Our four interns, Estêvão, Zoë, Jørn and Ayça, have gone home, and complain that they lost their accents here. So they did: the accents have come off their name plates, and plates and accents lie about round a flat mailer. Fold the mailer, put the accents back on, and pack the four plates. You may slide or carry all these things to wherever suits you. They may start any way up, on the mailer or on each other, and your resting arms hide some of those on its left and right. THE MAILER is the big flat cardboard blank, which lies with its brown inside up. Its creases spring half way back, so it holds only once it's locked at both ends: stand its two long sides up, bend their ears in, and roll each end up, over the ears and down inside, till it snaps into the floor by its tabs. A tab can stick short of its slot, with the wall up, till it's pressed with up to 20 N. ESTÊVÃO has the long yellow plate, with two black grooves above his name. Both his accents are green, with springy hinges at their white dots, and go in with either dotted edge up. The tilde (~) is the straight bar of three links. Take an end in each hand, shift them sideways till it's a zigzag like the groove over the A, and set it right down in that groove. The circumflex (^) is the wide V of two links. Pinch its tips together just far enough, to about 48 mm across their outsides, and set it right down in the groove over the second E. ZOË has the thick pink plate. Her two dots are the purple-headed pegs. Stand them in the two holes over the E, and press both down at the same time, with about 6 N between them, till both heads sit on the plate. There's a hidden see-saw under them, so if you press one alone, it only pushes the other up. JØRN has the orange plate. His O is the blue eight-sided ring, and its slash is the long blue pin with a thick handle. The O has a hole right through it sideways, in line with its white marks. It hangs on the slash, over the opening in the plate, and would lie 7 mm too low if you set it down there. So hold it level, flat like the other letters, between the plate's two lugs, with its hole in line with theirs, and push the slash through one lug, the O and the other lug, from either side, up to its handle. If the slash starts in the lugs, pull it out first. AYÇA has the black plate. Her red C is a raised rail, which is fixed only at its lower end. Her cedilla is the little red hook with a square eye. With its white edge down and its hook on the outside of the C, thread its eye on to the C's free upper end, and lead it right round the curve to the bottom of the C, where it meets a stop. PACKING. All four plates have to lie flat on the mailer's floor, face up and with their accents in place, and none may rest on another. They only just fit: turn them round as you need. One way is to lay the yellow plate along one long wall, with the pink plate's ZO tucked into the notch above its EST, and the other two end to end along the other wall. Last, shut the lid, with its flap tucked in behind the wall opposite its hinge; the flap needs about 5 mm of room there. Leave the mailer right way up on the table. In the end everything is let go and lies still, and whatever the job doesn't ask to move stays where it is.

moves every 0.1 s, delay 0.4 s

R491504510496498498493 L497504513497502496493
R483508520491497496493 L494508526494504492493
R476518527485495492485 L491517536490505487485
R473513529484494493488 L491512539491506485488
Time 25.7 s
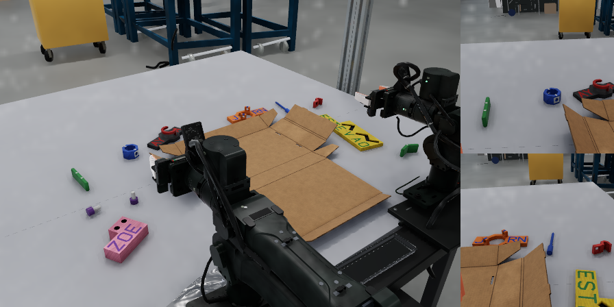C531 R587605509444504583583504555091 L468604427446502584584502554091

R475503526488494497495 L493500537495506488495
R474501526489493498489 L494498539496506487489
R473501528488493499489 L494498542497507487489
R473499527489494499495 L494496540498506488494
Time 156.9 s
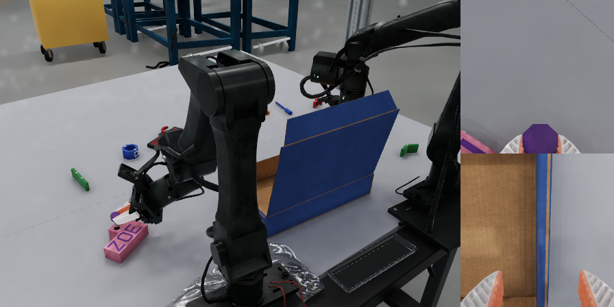C531 R569629483500600503585499553045 L435641423414550491490500599018

hold
L500502501
L500504501
L500506501
L501507500
L501507499
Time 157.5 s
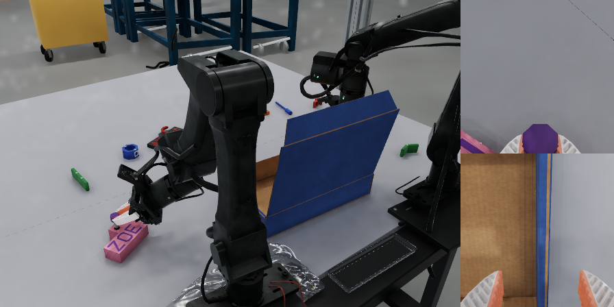C531 R569629483500600503585499553045 L435641423414550491490500599018

L501507499
L502507499
L503507499
L503507499
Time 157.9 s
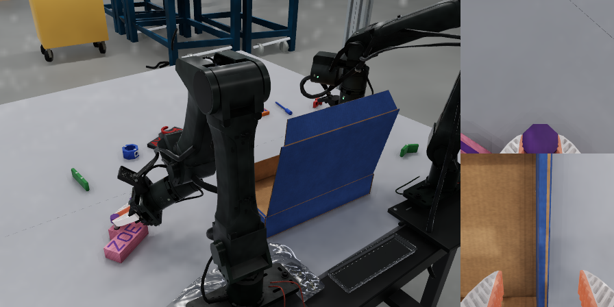C531 R569629483500600503585499553045 L434643423413549491489499599018

L503507498
L503504499
L502502499
L502502499
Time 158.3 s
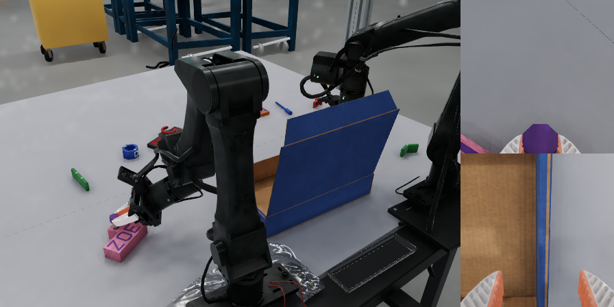C531 R569629483500600503585499553045 L434644423413549491489500599018

L502502499
L502502499
L502502499
L502502499
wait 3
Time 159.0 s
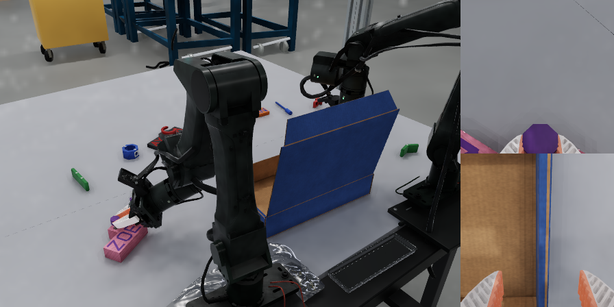C531 R569629483500600503585499553045 L435644423414550491490500599018

hold
L500500500500499500515
L500500499500499500515
L499499500501499500511
hold
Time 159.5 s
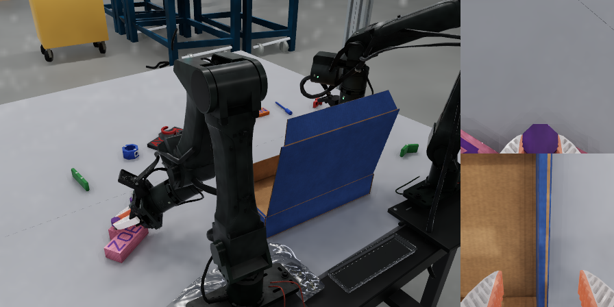C531 R569629483500600503585499553045 L435645423414550491490500599018

L498487508503500502500
L497475516506501504500
L500466517507500505500
L501459518508500505500
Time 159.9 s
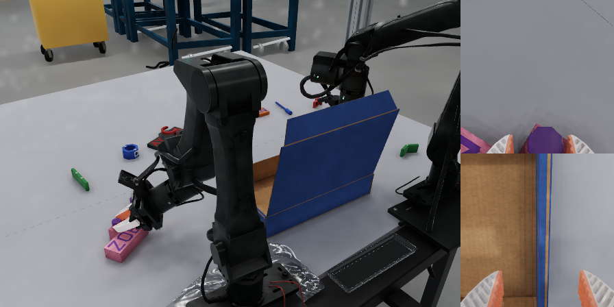C531 R569629483500600503585499553045 L435645423414550491489500599032

L504457517508500505500
L505456517508501505500
L507464530509506506506
L508472542508510505506
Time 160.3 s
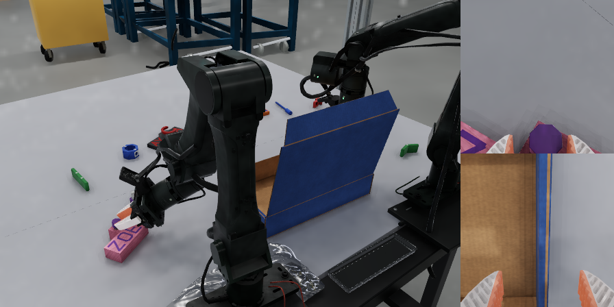C531 R569629483500600503585499553045 L436642423415552490490503599032

L509481546506512504500
L509492546504513503500
L510505545501514502500
L511512541499514501500
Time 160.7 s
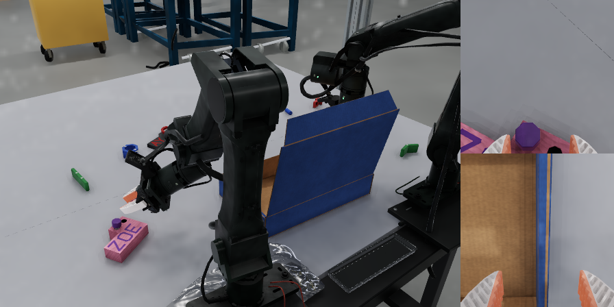C531 R569629483500600503585499553045 L440634427414551496495499600036

L508508532498511501500
L506508524498509500500
L504509520499507500500
L504511518499506500500
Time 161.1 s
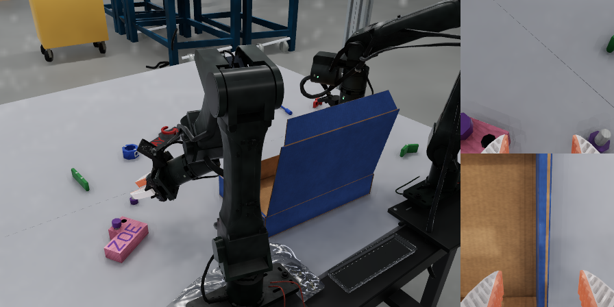C531 R569629483500600503585499553045 L444635440413549510508495600037

L504510514498506500500
L504508512498505500500
L503506510499504501500
L503507509499504500500
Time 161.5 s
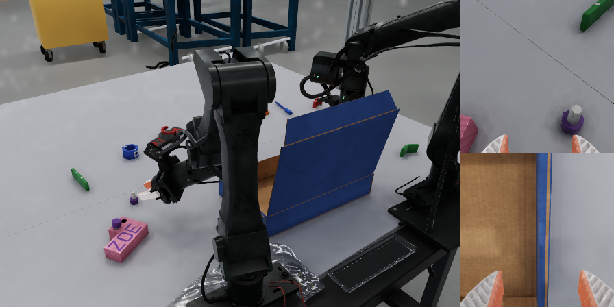C531 R569629483500600503585499553045 L446640445414549516516497599037

L503507508498504500500
L504507507498504500500
L504507507498504500500
L503504505499503500500
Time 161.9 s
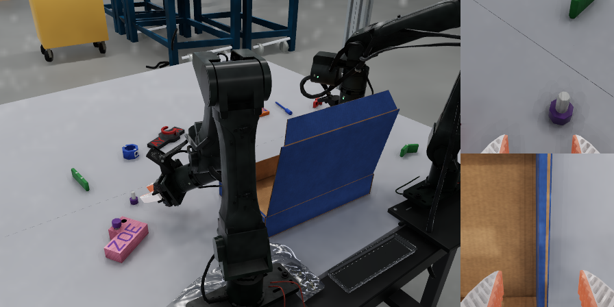C531 R569629483500600503585499553045 L446644448415550518520498598037

L502502504
L502501504
L502500504
L502500503
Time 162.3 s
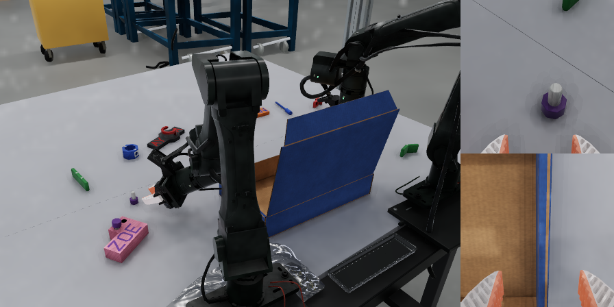C531 R569629483500600503585499553045 L447646449416550520522499598037

L502500504
L502500504
L502500504
L502500504
L502500503
L501499503
L500499502
L500499502
L500499502
L500499502
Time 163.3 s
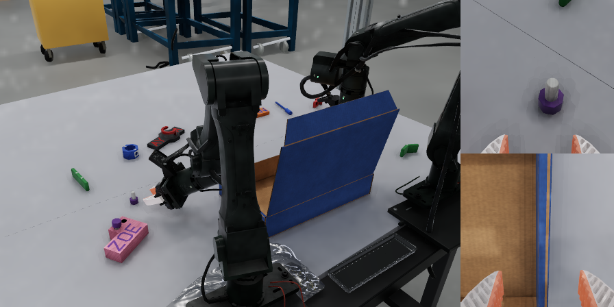C531 R569629483500600503585499553045 L447646449416550520523499597037

L500499502
L500499502
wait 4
L498500501
L496500502500498500500
L494502503
L491501506500496500500
L489500508501495501500
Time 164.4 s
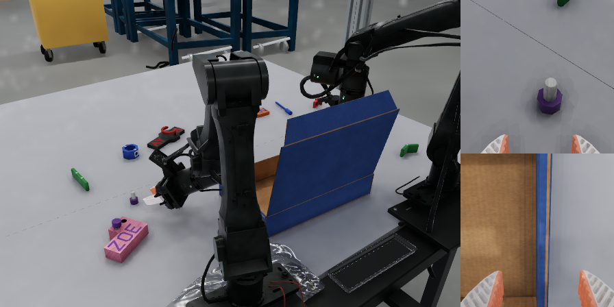C531 R569629483500600503585499553045 L447646450416550521524499597037

L487500508502494501500
L485500504502494501500
L483500501502493501500
L483500500502494501500
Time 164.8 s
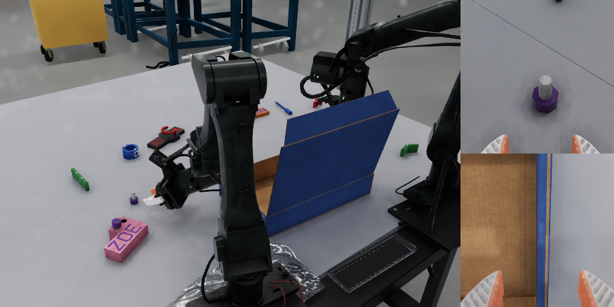C531 R569629483500600503585499553045 L447648451416551520524501597037

L483501501502495501500
L483501501502496501500
L484501502502497501500
L487500502
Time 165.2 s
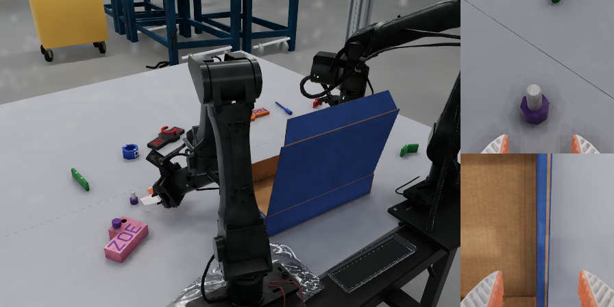C531 R569629483500600503585499553045 L444650453416552517521501598037

L487501502
L487501502
L487501502
L490499502
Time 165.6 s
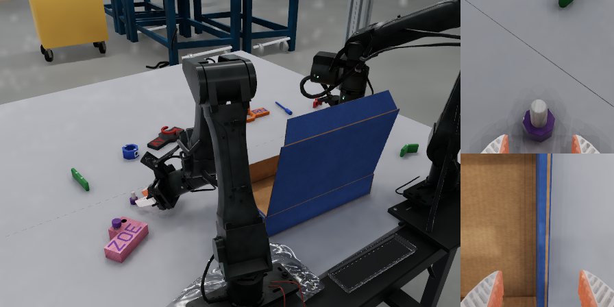C531 R569629483500600503585499553045 L441651453415551516519500598037

L492498502
L493497502
L493497501
L493497501
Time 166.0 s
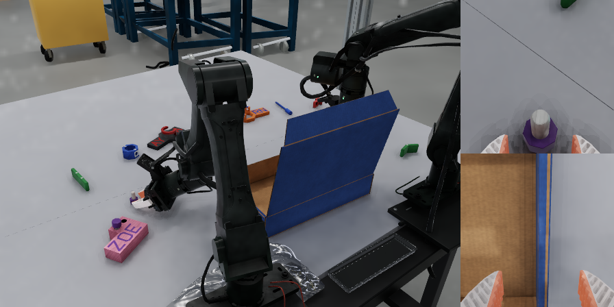C531 R569629483500600503585499553045 L439652453415551516518500598037

L493497501
L493497501
L493497501
L493497501
L493497501
L495497500
L497499500
hold
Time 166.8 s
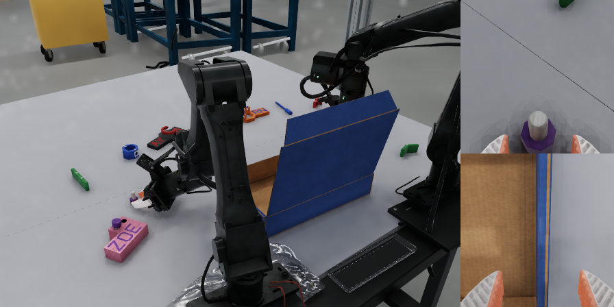C531 R569629483500600503585499553045 L439652454415551516519500598037

hold
L499499500500500501492
L499499500500500500492
L499500499500500500484
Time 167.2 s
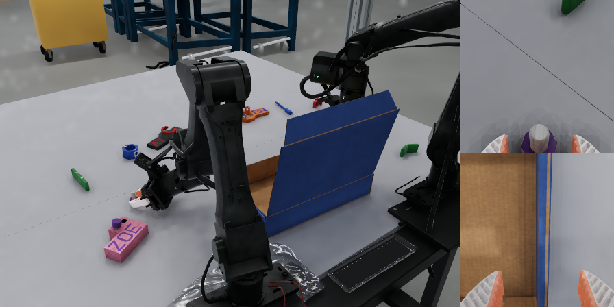C531 R569629483500600503585499553045 L437652454415550515518499598037

L500500499500500500484
L500500499499500500486
L500500499499500500490
L500500499500500500492
L500500499500500500492
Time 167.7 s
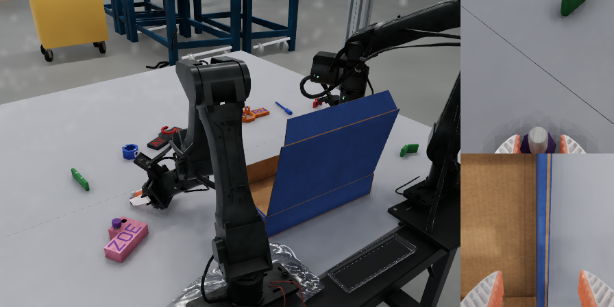C531 R569629483500600503585499553045 L437652454415550516518499598019

hold
hold
hold
hold
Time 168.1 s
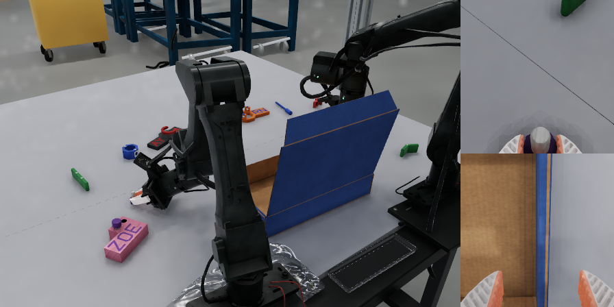C531 R569629483500600503585499553045 L437652454415550516518499598019

L500491500
L500483501501500501490
L500475501500500501490
L499469502500501501490
L498469504495504500490
L498474506490507499490
L498480506485509498490
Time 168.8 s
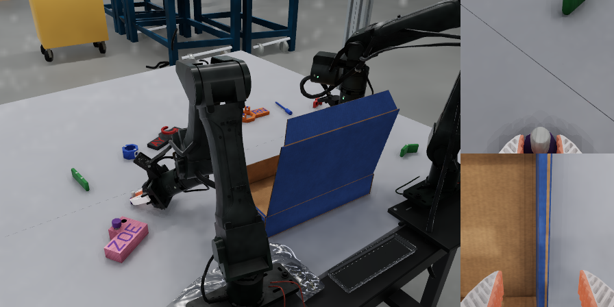C531 R569629483500600503585499553045 L437651453415551515518501598019

L499484506483511498490
L498485506483512497490
L498485506482512497490
L498485506482513496490
